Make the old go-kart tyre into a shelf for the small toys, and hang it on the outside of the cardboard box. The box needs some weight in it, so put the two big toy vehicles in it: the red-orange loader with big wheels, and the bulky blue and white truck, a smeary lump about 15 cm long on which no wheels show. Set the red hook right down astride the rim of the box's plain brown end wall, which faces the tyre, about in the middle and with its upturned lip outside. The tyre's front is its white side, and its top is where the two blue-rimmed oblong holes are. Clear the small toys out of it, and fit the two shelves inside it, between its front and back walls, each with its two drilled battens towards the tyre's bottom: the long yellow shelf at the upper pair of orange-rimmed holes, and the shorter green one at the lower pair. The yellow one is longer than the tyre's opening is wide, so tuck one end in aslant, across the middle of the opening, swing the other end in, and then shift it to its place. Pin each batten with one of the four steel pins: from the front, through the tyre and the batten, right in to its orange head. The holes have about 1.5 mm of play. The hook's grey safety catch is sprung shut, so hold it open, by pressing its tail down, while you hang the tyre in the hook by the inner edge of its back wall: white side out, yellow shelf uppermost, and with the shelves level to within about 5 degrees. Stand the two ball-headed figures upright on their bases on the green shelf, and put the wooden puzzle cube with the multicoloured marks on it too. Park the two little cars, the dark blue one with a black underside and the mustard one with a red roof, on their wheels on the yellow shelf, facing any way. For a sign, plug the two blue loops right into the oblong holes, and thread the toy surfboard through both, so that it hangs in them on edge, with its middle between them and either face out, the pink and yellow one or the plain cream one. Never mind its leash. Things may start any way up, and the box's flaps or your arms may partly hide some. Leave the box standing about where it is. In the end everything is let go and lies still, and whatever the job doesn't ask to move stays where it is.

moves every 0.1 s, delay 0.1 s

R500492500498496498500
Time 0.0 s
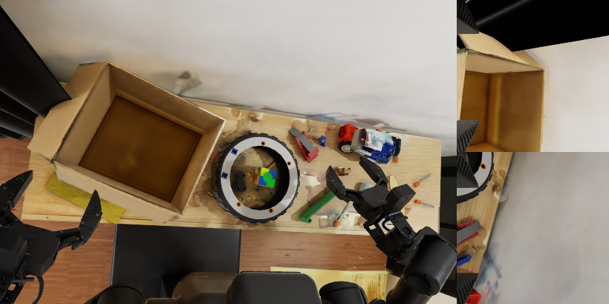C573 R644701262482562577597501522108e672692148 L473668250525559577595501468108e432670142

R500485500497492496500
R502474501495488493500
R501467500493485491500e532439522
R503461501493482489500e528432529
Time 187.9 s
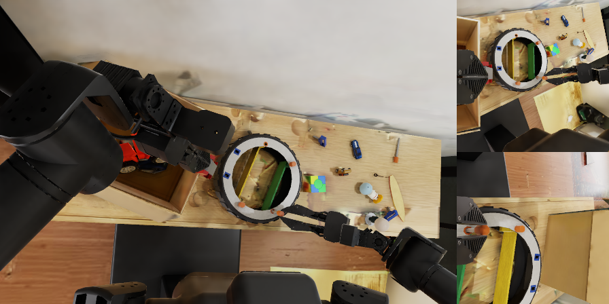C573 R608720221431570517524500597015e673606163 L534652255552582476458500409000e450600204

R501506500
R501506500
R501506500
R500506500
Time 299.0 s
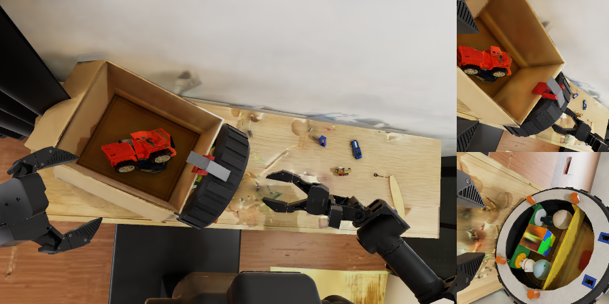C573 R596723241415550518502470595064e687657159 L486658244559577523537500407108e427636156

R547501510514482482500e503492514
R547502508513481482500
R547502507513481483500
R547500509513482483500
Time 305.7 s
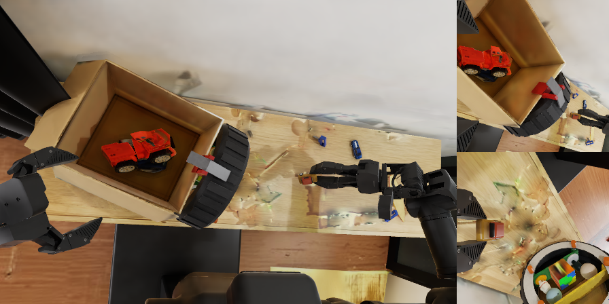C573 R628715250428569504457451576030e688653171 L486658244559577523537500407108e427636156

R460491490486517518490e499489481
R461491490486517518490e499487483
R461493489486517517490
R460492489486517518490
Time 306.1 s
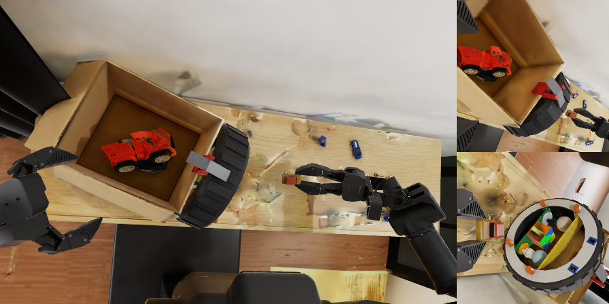C573 R611710248414549515492459591029e688651164 L486658244559577523537500407108e427636156

R460490489486516518490
R460491490486516518490
R460490491486517519490
R465492490487514516490
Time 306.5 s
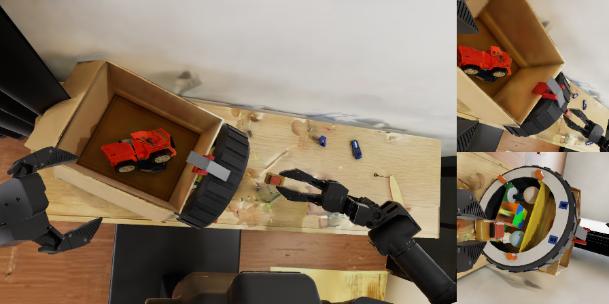C573 R595705246409529531525479594029e687649159 L486658244559577523537500407108e427636156

R470494491489511513490
R479496494492508509490
R485497494494505507490
R491498497497503504490e501499506
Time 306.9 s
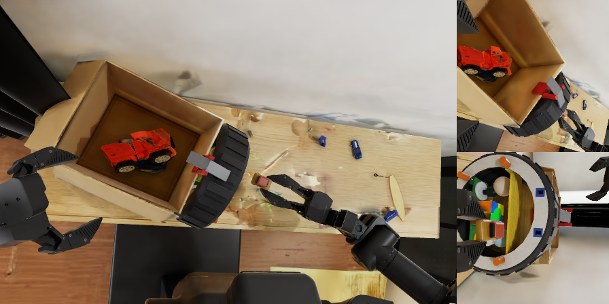C573 R586703244411520541541496591029e687649158 L486658244559577523537500407108e427636156

R494499497498501502490e501498506
R497500498
hold
hold
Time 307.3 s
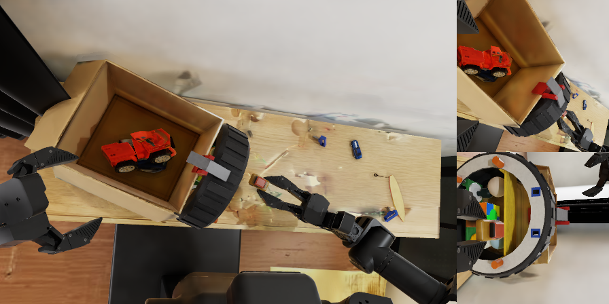C573 R583702243411518543544500590029e687648160 L486658244559577523537500407108e427636156

hold
R491498500499500499490
R482496501497500496490
R478494504
R478493508
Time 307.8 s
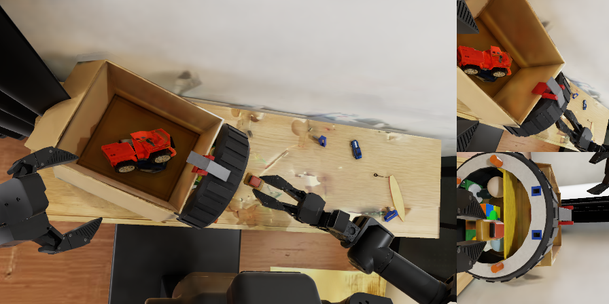C573 R579702244412522543544501590030e687649161 L486658244559577523537500407108e427636156

R479496509
R479496509
R481497508
R483497507
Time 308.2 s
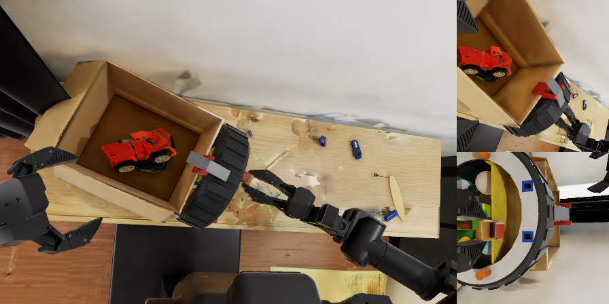C573 R572702247413523543544501590030e688653167 L486658244559577523537500407108e427636156

R486497505
R489498504
R491499504
R493500504
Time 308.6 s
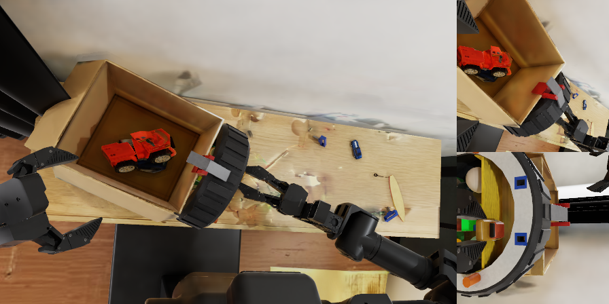C573 R566701250412522542544501590030e688657174 L486658244559577523537500407108e427636156

R496500503
R497501502
R496502503
R496502503
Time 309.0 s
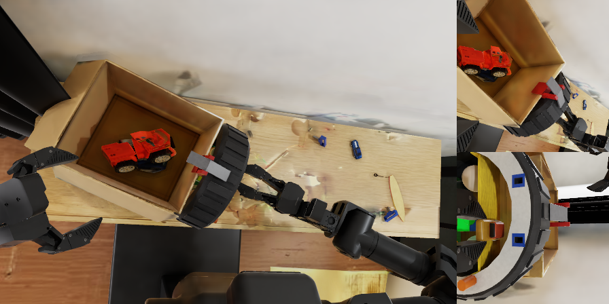C573 R564701251412522542544501590030e688658176 L486658244559577523537500407108e427636156

R498502502
R499503501
R500502501
hold
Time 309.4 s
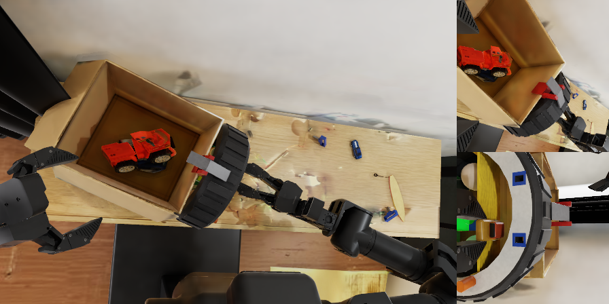C573 R563702251412522542544501590030e687659178 L486658244559577523537500407108e427636156

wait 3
R500501500
R500501500500500500514
R500501500500500500510
R500501500500500500508
hold
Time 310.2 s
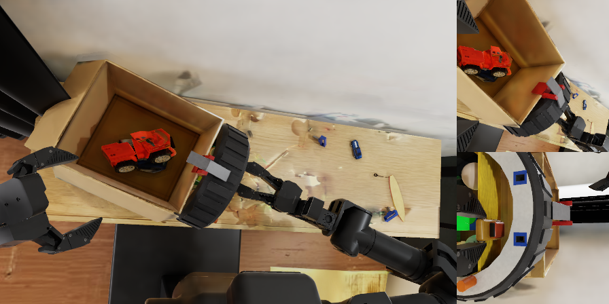C573 R563702252412522542544501590037e687659178 L486658244559577523537500407108e427636156

hold
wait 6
R501497500502501504500
R502493499504501509500
R502496498504500510500
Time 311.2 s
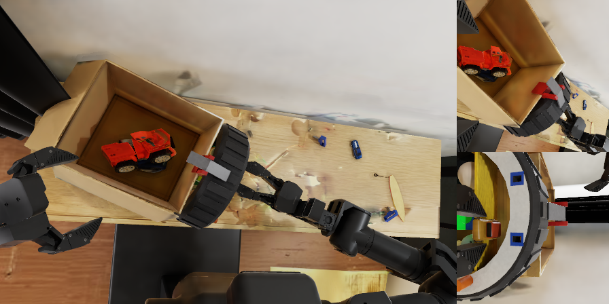C573 R563701252412519543544500590038e687660178 L486658244559577523537500407108e427636156

R502497498504500509500
R501496499504500509500
R500496500504500508500
R500500501502500504462
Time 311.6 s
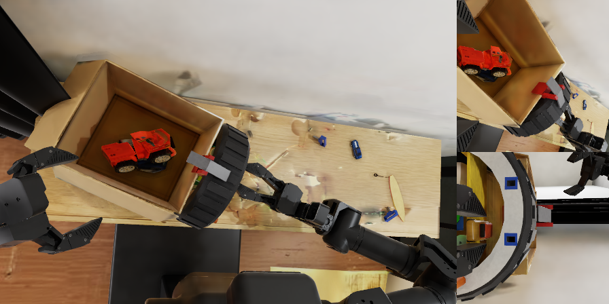C573 R564698251410503544544500590038e686664181 L486658244559577523537500407108e427636156

R500502500500500501462
R500500500499500500472
R500500500499500500472
R500500500500500500472
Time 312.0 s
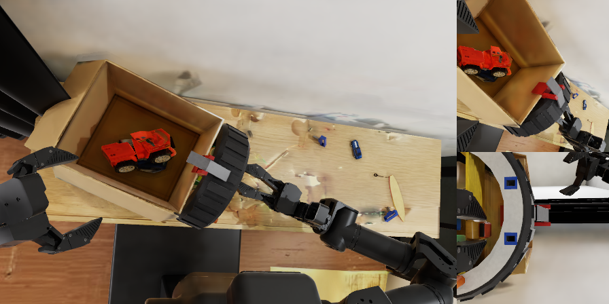C573 R563697251410499544544501590029e686666182 L486658244559577523537500407108e427636156

R499499501500501500490
R497497501500503500490
R496497501500506500490
R496498501500507500490
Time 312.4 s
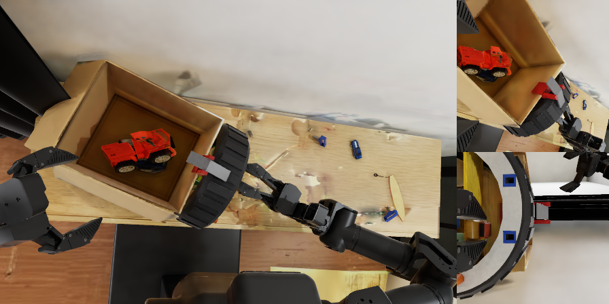C573 R563697252412499548548500588029e686666182 L486658244559577523537500407108e427636156

R495500500499508501490
R495499501499508501490
R495500500499508500490
R496499501499509500490
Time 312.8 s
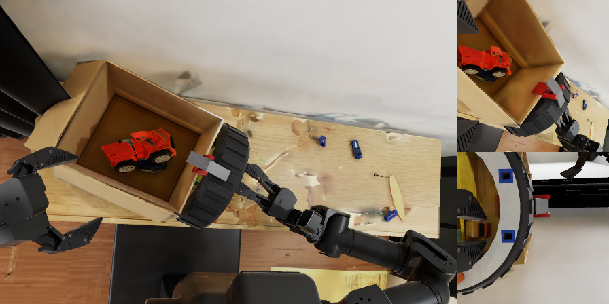C573 R562697254419499559559501581029e685668184 L486658244559577523537500407108e427636156

R495499500499508501490
R494499499499508501490
R495501499499505500490
R495501498500502501490
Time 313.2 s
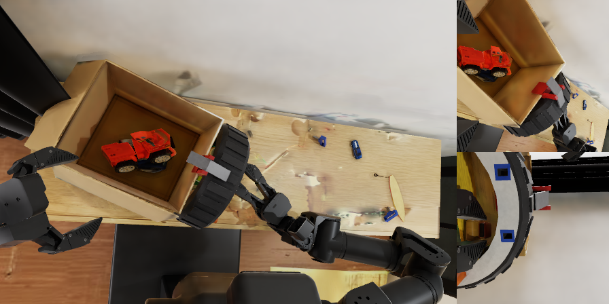C573 R561697254427499569569502573029e684672186 L486658244559577523537500407108e427636156

R498501500
hold
hold
hold
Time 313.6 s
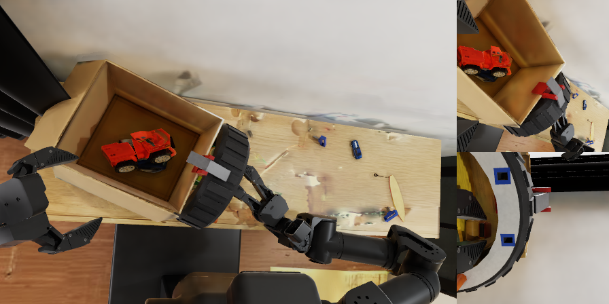C573 R560697254428498570570502572029e683674188 L486658244559577523537500407108e427636156

R500500501500500499514
R500500501500500499510
R500500500500500500508
hold
hold
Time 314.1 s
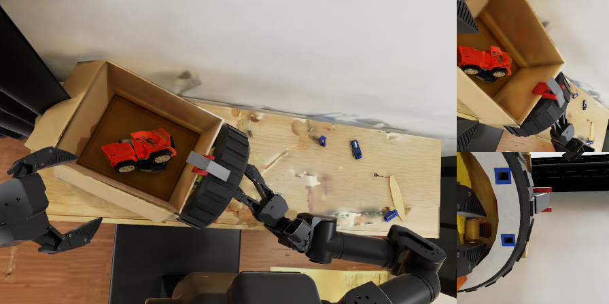C573 R560697254428499570570502572038e683673187 L486658244559577523537500407108e427636156

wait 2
R505500496
R510500491
R513501488
R512501488
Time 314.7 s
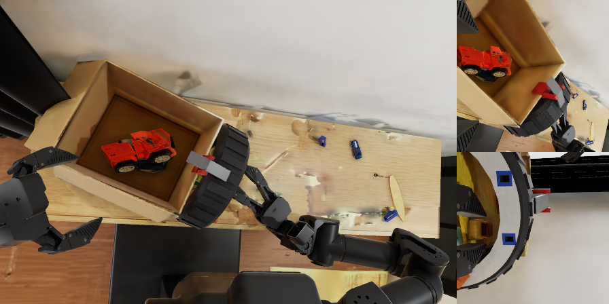C573 R562697252428498570570502572038e684672185 L486658244559577523537500407108e427636156

R517501483
R520501480
R519503483
R515503486
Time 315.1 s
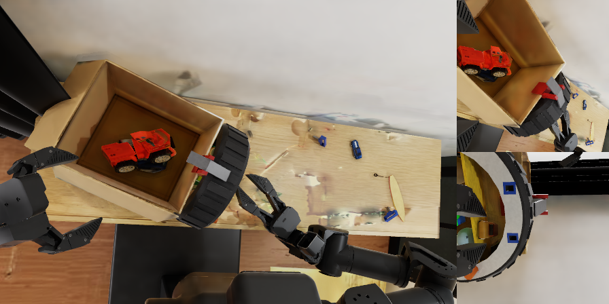C573 R569697245428498569569502572038e686666177 L486658244559577523537500407108e427636156

R512502489
R510502491
R508502493
R506502494
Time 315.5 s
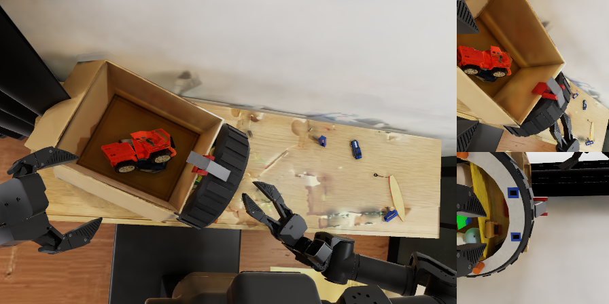C573 R574697241428498570570502572038e687661172 L486658244559577523537500407108e427636156

R505501495
R504501496
R504501496
R504501496
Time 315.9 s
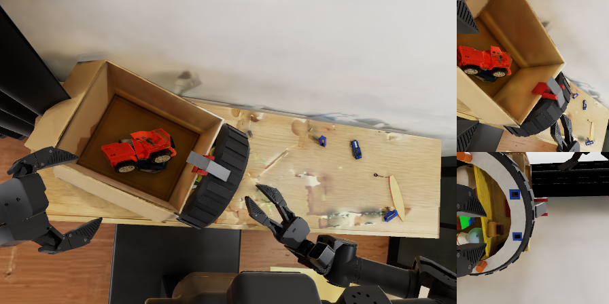C573 R576697239428498570570502572038e688660170 L486658244559577523537500407108e427636156

R504501496
R503501497
R502501499
hold
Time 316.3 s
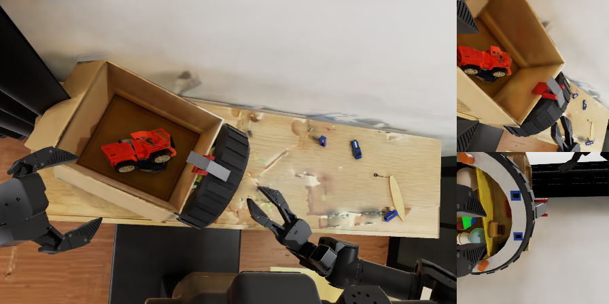C573 R577697238428498570570502572038e688658169 L486658244559577523537500407108e427636156

hold
hold
R508502501499501499516
R516505502499502499516
R526509504499503499512
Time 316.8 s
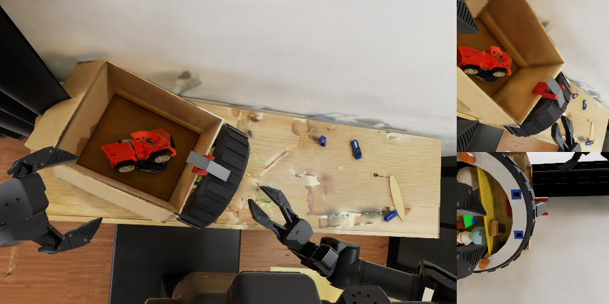C573 R579698238429499570570502571046e688657167 L486658244559577523537500407108e427636156

R532511506498504499500
R546515508497506498500
R556518509497506497500
R563521510496507496500
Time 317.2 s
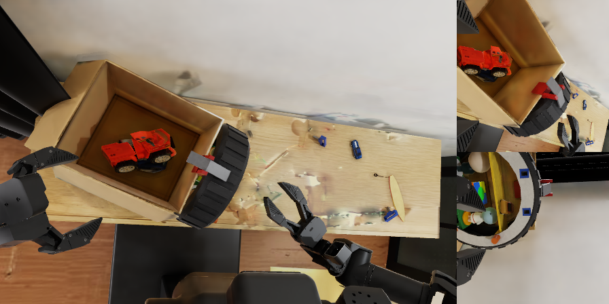C573 R594702241433502574574503567053e688651163 L486658244559577523537500407108e427636156

R564520510496508497500
R564520509497508497500e500489502
R564521508497507496500e500492506
R563522508496506496500
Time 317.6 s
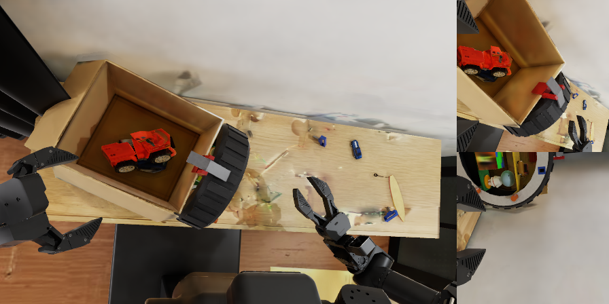C573 R620709245442507581581504558053e687646160 L486658244559577523537500407108e427636156

R564521509496507497500
R564520509497507497500
R562520509497507497500
R562519509497507497500
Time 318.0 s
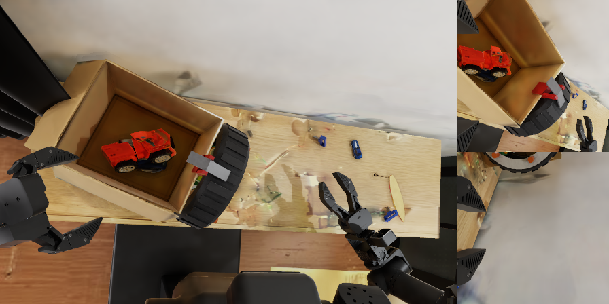C573 R647717249450514586587503550053e687645162 L486658244559577523537500407108e427636156

R561519509497507497500
R561519509497507497500
R561519509497507497500
R561518510497507497500
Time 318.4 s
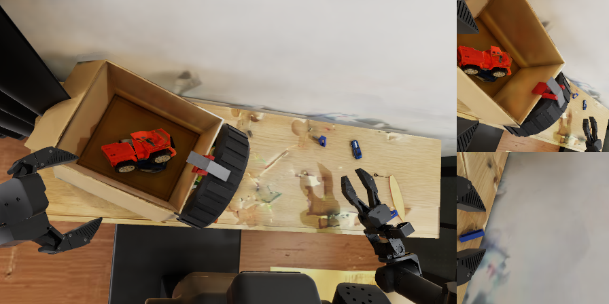C573 R673725253460519590592502540053e688648164 L486658244559577523537500407108e427636156

R560518510496506498500
R550515509497505498500
R540511508499505498500
R527508506499503499500
